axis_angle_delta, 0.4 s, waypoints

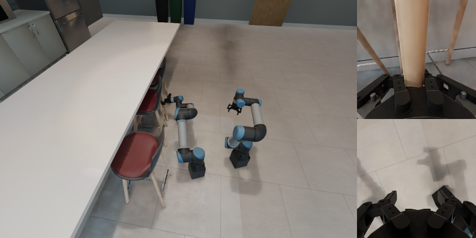R 332 -245 468, 0 2 -100, -67 -74 -2, 85. L 915 443 293, 43 81 -39, 87 -49 -6, 15. Camera -834 661 1746, 68 -17 -71, -25 -97 0

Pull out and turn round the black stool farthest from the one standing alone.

right position: 0.0 0.0 0.0
left position: 1.7 -3.3 0.4; rotation: -0.25 -0.29 -0.92 2.6; gripper: 1.5
